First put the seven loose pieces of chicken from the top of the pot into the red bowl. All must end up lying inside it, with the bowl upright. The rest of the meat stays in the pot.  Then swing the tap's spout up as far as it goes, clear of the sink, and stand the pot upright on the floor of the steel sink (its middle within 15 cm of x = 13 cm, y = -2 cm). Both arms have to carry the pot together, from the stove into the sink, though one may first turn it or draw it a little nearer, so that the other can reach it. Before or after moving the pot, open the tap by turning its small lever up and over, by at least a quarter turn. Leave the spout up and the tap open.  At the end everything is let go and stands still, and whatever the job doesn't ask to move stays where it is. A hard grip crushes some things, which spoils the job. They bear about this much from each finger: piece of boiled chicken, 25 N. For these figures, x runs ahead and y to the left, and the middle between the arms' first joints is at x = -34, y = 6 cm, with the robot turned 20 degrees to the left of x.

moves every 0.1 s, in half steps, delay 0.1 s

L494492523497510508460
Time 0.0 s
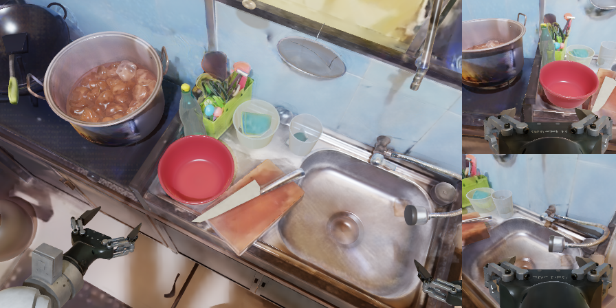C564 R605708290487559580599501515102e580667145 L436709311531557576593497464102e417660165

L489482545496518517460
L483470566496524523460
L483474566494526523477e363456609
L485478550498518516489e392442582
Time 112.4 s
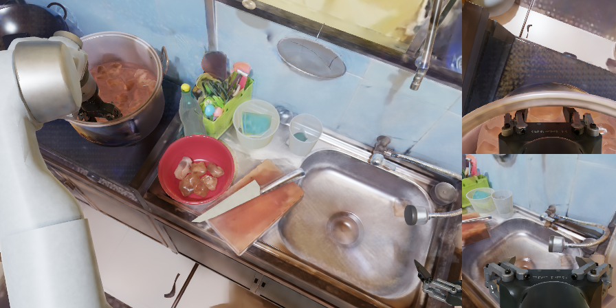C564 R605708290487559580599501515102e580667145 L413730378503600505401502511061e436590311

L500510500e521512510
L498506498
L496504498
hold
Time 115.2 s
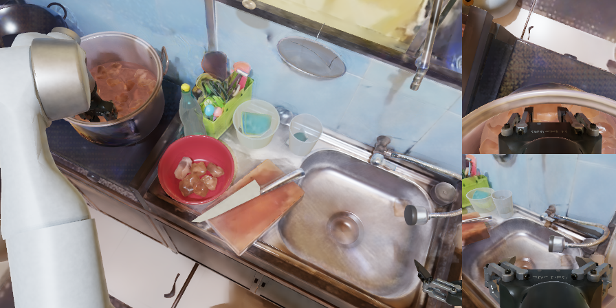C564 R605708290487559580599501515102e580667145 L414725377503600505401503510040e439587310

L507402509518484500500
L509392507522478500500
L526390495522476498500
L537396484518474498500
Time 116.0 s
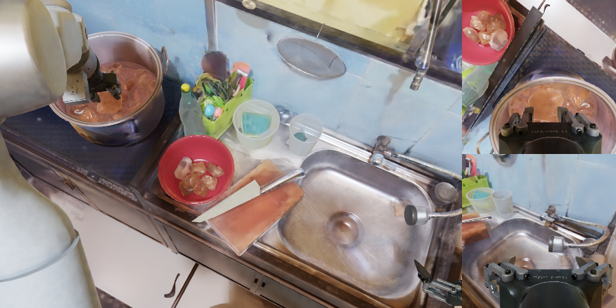C564 R605708290487559580599501515102e580667145 L425693375499597523402503483040e446557292

L540492482496494498500
L549498471492492501500e495490487
L567498467490492499500e486488485
L544496481496494496500
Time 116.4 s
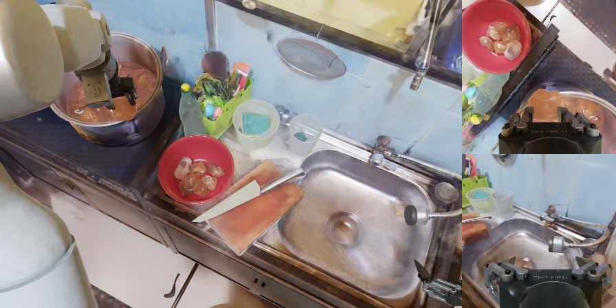C564 R605708290487559580599501515102e580667145 L435692369499598518403503477040e446554289

L540502480494496499500
L549504473492492501500e487500495
L567506467490494499500e477502496
L544502479494496497500
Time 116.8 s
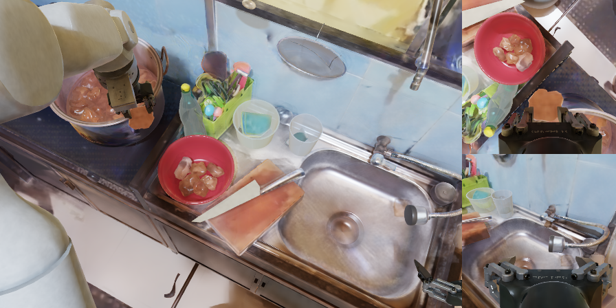C564 R605708290487559580599501515102e580667145 L445693364499599512404502471040e445554288

L538510484496496498500
L546522475494492501500e483514512
L561530467490492499500e476522517
L540516480494496497500
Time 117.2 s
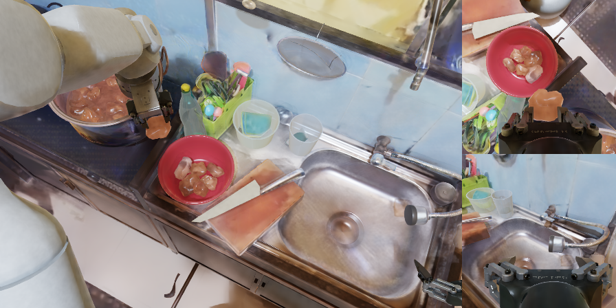C564 R605708290487559580599501515102e580667145 L456698357499600506406501466040e443556290

L531524487496498498500
L535540484496494500500e489528525
L546554475494494501500e487538534
L531532485
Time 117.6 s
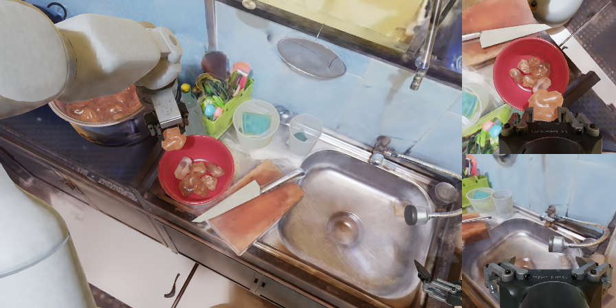C564 R605708290487559580599501515102e580667145 L462704354499600503407501463040e441560294

L521536492498498498500
L519550494498496500500
L527568485496496500500e498548536
L517540494e484534522
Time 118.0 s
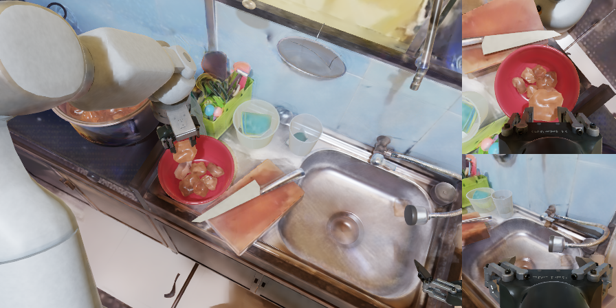C564 R605708290487559580599501515102e580667145 L468714351500600500408500461040e442566299

L512540499
L510554503502498500500
L512566495
L508542499500498502500e492538519
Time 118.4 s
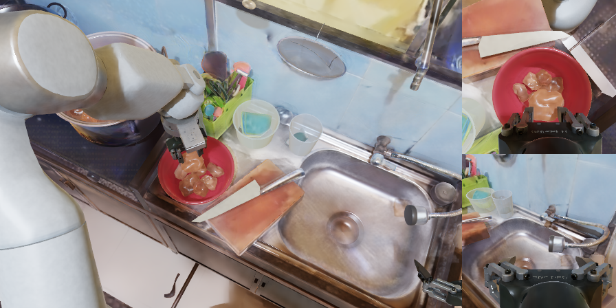C564 R605708290487559580599501515102e580667145 L470725350500600499408500460040e441574304

L509532505e486532516
L509532505
L506532499502498500500
L504524504
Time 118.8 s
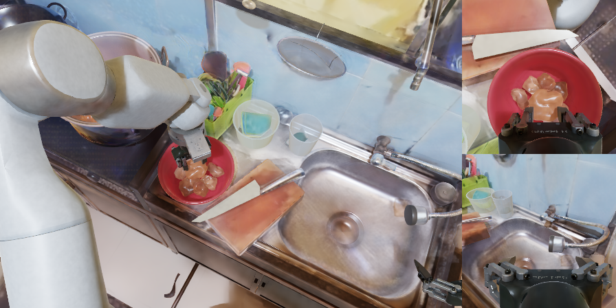C564 R605708290487559580599501515102e580667145 L472732349500600500409500459040e441581308

L504518504
L502516504e491520507
L503512506e487518505
L502510504
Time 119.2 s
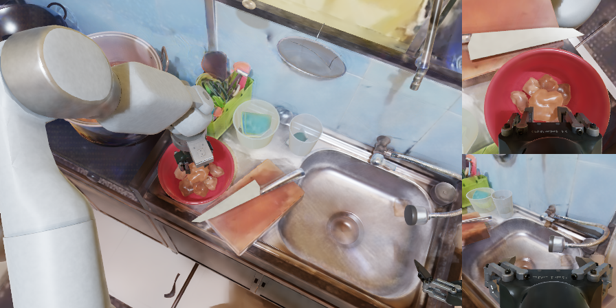C564 R605708290487559580599501515102e580667145 L473737348500600500409500459040e441584310

L500510504
L500510504500498500500
L501508506
L501502506
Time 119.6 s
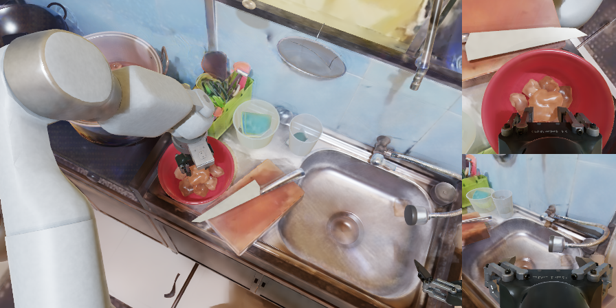C564 R605708290487559580599501515102e580667145 L473739348500600500409500458040e441587310

L501498506
L500498504
L500498504
L500498504
L500498504
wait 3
R503520512502508500460 L500498502500500500526
R507540525506514499460 L500498500500500500526
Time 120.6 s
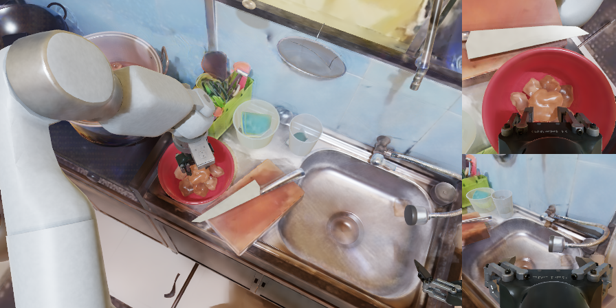C564 R605708290489559580599501514098e580667146 L473739349500600500409500458042e441587311

R503550532508518501460e489514509 L500498500500500500520
R505554532508520501460e499510508 L500496500500500500506
R501556528506516503460 L500468500
R503554528506516503460 L500438498
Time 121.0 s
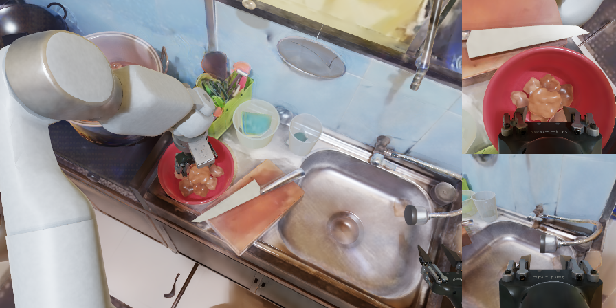C564 R607717296500554584600499501043e577670147 L473738349500600500409500458064e440586310

R502536520504512502464e509510509 L500448502e474470481
R500532518502510502478e521502506 L492452499504492496500e457472476
R502536520502510500492 L483444496505482493500
R502538520504512502500 L482440500507482493500
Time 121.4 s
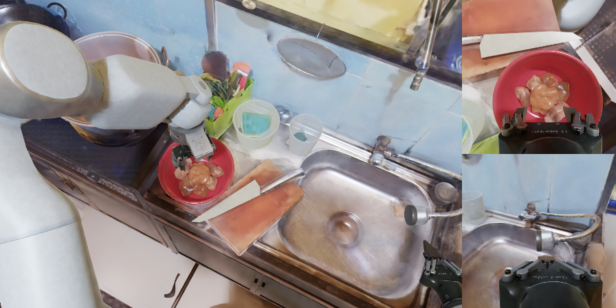C564 R609725300507552585600500492000e577673150 L473727349502600502411502454064e435579306

R505542526506514501500e504520518 L478452498509478491500
R507550529506516499500e512522523 L469460495511470489500
R502554536504512500500 L466462498513466487500
R504550542504512502500 L467464495513466487500
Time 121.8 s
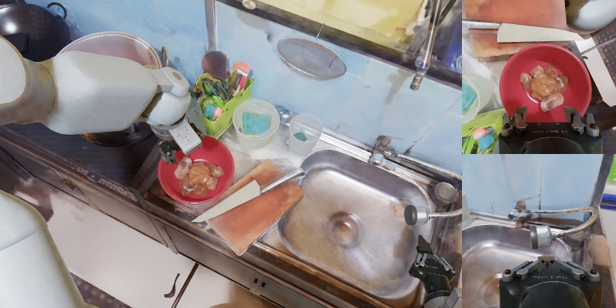C564 R610733306516548586598500481000e577678154 L468716351508599511422513439064e423573297

R509540549504508502500e527536543 L465466496513466487500
R510534553e545530545 L467466495513468487500e424500446
R511500549494500501500 L466468498511468487500e424508444
R510468541488504503500 L466470498511466487500
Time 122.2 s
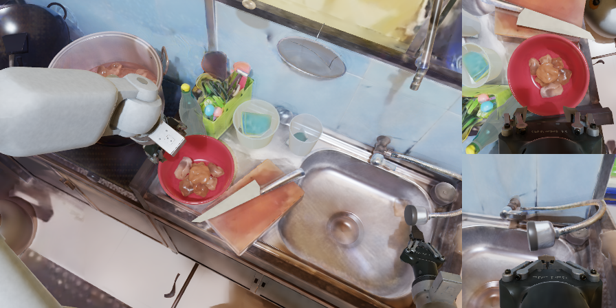C564 R612740314520548586597501476000e581685162 L461709351513596523441526424064e409571286

R512432539486504503500 L464472502513468487500
R514418539486504503500e551520549 L466476500513470487500
R512422537496504500500e558508538 L475486497507480491500
R512430537492502499500 L476486499505480489495
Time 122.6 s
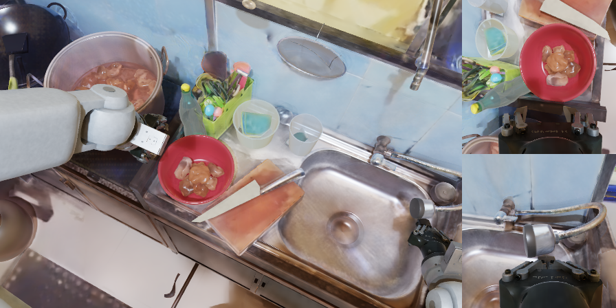C564 R615732320522559578596501472000e589688171 L454703352515593535461537416064e397573276

R512440537482504504500 L466482506509474487495
R514438537490498497500e670434566 L472488503507480491490
R516444540488500499500e644426583 L474490499507480491490
R519450544482504504500 L466484506511474487490
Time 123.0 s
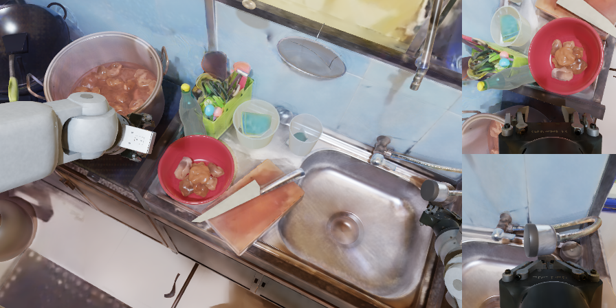C564 R617723325522567571595502469000e617680183 L448700354515590542477544413057e389577268

R525450544490502497500 L472492501507480489490
R525458546490502499500e573438585 L472490501507480489490
R525466550483504506500e580422604 L462484506511472487492
R535464545490504499500 L472492501507480491495e485508471
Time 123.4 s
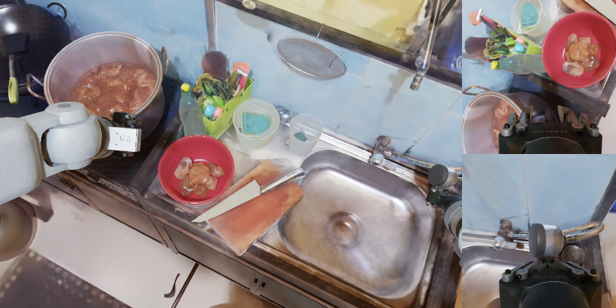C564 R619717332520576562594502467000e635668200 L441697355514585551496552414044e383582259

R535470543494504499500 L474492503507480491500e491502475
R522486538486504503500e530454569 L459484508511472487500
R531480543490506501500e531448567 L449488508510468483500
R533480541494504499500 L450488507510468485500e488508463
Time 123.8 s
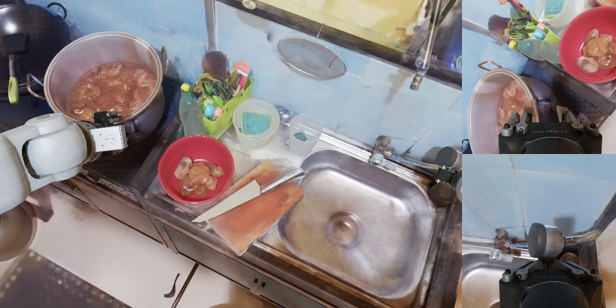C564 R624713340519582554594501465000e643659214 L433694357511580559516557419041e378585251

R518492522 L451486509512466485500e497492472
R511494509 L449486508512468485500
R496498482e519454486 L449488508512468485500
R481506458504502500500e525438471 L449488510512468485500
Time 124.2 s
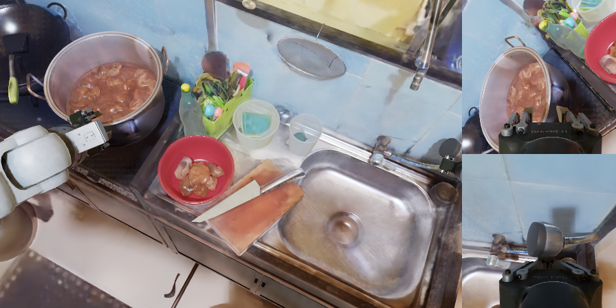C564 R626712343520583552593501464000e645655219 L423691359505573568541561432041e377586245

R459522456512500495500 L456492507510472485500e505486491
R440538468517500492500 L461490508509474487500e508478497
R435542473513498495500 L464492506507478493500
R434540489517498494500 L462494506507478491500
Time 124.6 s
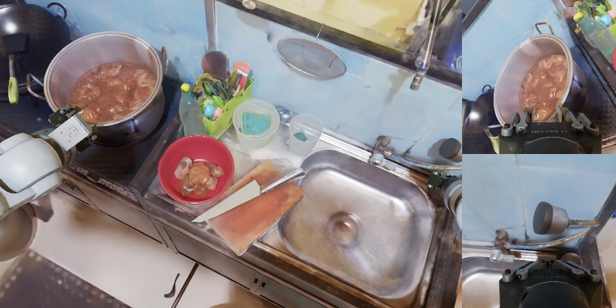C564 R619715337525576560592500462000e647650215 L414688361497568574559560447041e377585242

R436540505525500491500 L459492508509474487500
R444540500517498494500 L469494507507480489500e502494500
R448546500515498494500 L471496509507482491500e503494506
R453546513521500492500 L461494512509476491500
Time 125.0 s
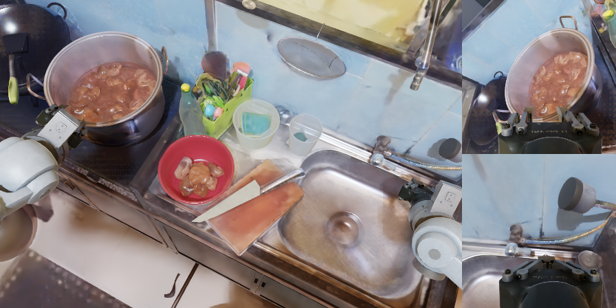C564 R609721338529564571593500462000e643660214 L407686363490564576571558460041e376586241

R450558503516500496500 L465496510509478491500
R473566507510502497500 L469498511507480491500
R490572515506502497500 L465496514507478491500
R494578515504500498500 L463494516507478491500e495516509
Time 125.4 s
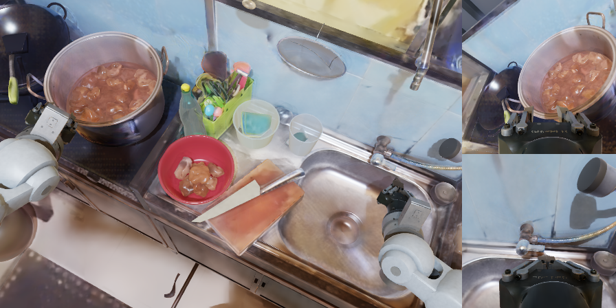C564 R602730341532554578592501462000e636670215 L400685365482560578580555476041e375589241

R501548508 L456494523509472491500e493528513
R502522500e489514495 L445498530511466491500
Re493508495 L446506536509466491500
L448506538509470491500
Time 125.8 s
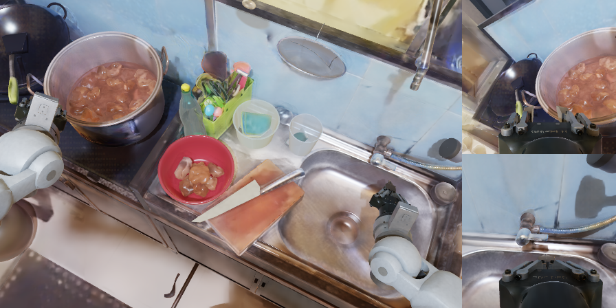C564 R602738343532552579592501462000e633674215 L390684370469557576586551497041e373598243

L463504528507478493500
L470508523504482498500
L478510524502486498500
L480510522502488498500
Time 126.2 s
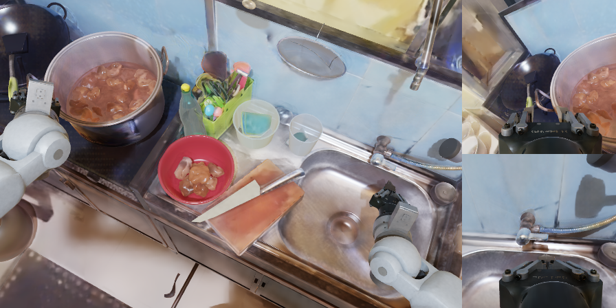C564 R602738343532553579592501462000e633675215 L383685376459555573587548512041e371617245

L480502520502490500500
L488504515502492498500
L489504513502492498500
L491502511500494500500
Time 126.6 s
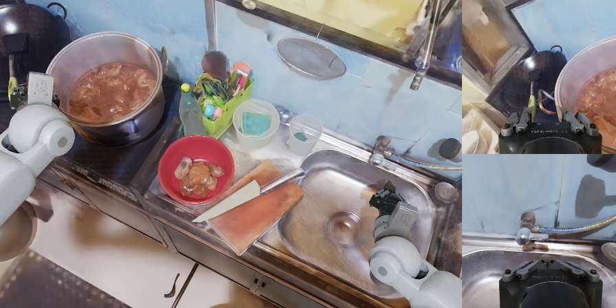C564 R602738343532553579592501462000e633675215 L380686379455555571586547519041e372631247

L493504509500496500500e504502516
L491506509500496500500e501494514
L491506509500494500500
L493504507
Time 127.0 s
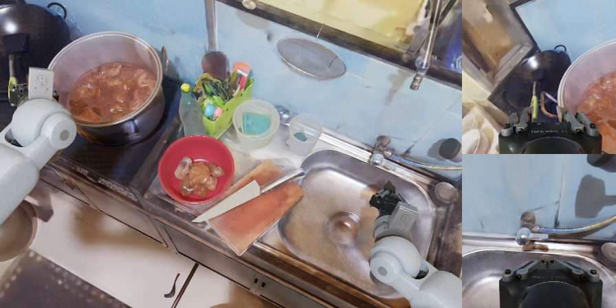C564 R602738343532553579592501462000e633675215 L378687381452554569585547522041e373634249

L500506502e501496506
Le498490502
hold
hold
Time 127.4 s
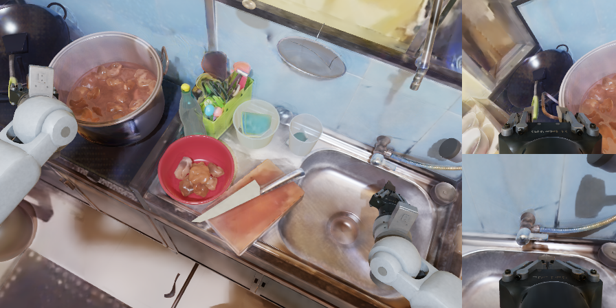C564 R602738343532553579592501462000e632675215 L378687382452555569585547523041e373635251

hold
R506510515 L488512517
R513522531 L475522533
R521526542 L466532540
R523526544 L464532542
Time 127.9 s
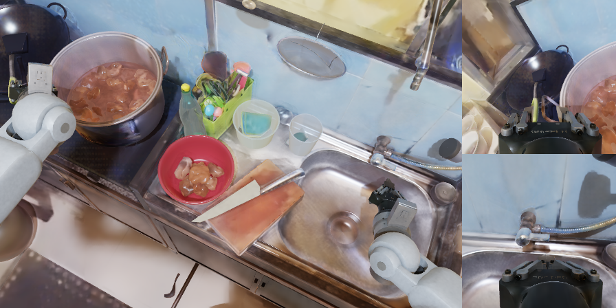C564 R603741346532553579593501462000e631676217 L375689386452554569585547522041e374637253

R516504535 L471526533e509504523
R508480521 L478522522e504494520
R498460514 L485512514500500502460
R491452511e498502500 L490506505500500502460
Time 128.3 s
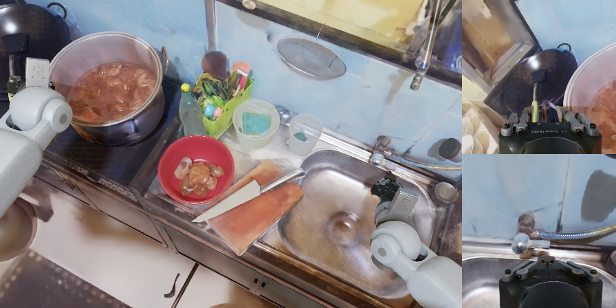C564 R605742352532553578593500462000e630678220 L370694392452554569585547523035e376639257

R484450516e492508503 L500504502500500500471
R478452516 L494498501500498500488
R468460522 L494498501500498500488e497480506
R462466524 L494498501500498500488e497476506
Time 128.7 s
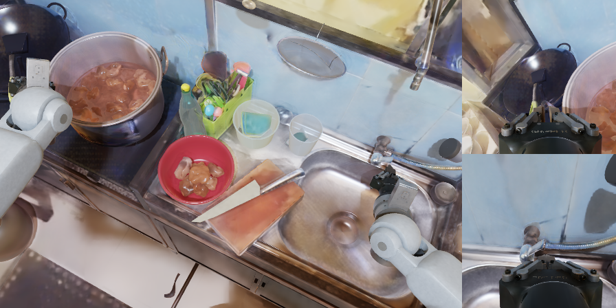C564 R602735353532553578592500462000e629679221 L371695393452555569586546522014e376639257

R458476525 L494498499
R456484525 L496498498
R471492515 L496498498
R488498505
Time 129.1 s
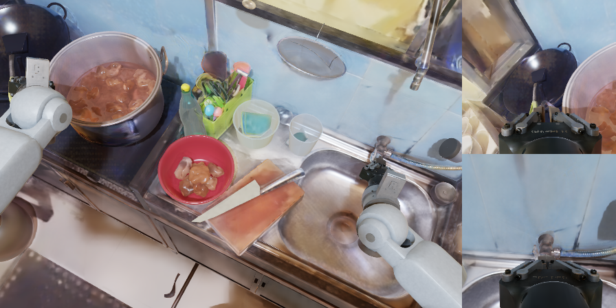C564 R595731358532553579592501462000e625682225 L371695393452555569586546523013e376637258

R492484479
R487468457
R473454451502490500536e520486458
R463448456502482502536e525478455 Le496480504
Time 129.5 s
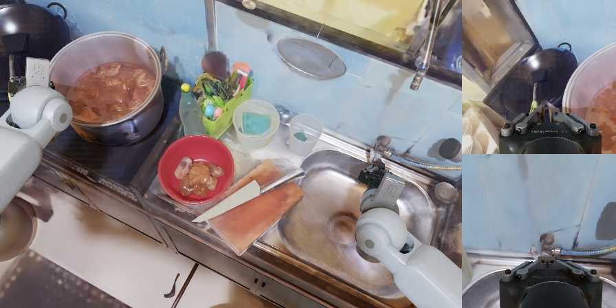C564 R593727353531552579593500463003e626681223 L370695393452555569586546523013e376636258

R465452459502482502529 Le496480504
R460450466504478500511
R452448469504474500500
R459456474502478500500
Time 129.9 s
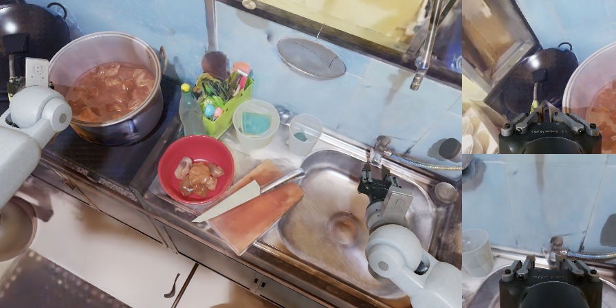C564 R585717346520551584597501476035e632676217 L370695393452555568585547523013e375634258

R459458474502476500500
R455454473502474500500
R463458474502478500500e524464479
R459456476504478500500 Le498484504
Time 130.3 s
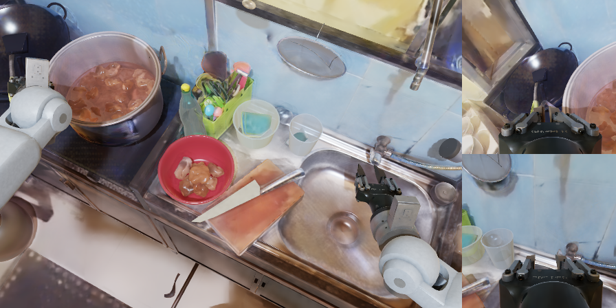C564 R576709341505550587600501493035e638667213 L370695393452555568585547523013e375634258

R459456474504476500500 Le498482504
R463458476504478500500
R482476486502488500500
R483480490500490500500
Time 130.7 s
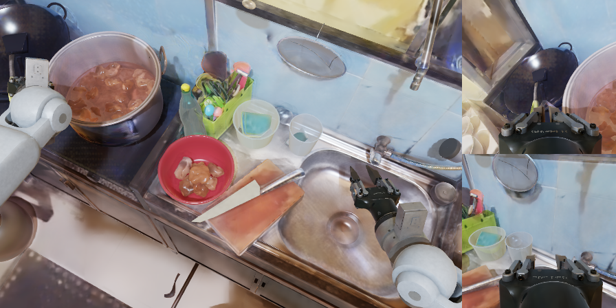C564 R569701337492548588600501508035e642660211 L370695393452555568585547523013e375632259

R481478488500488500500
R481476490502490500500
R487482491502492500500
R487484491502492500500
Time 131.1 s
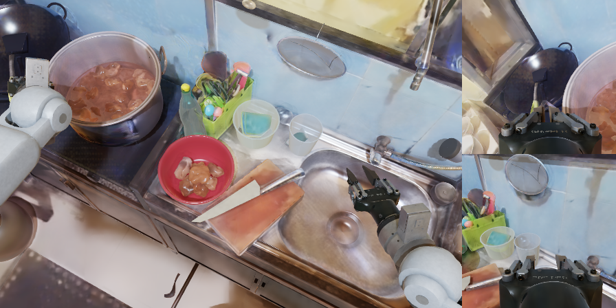C564 R565698335486548587599501515035e644656210 L370695393452555568585547523013e375632259

R491486495502494500500 Le498486504
R491486495 Le498486504
R492488497502496500500
R491488495502494500500
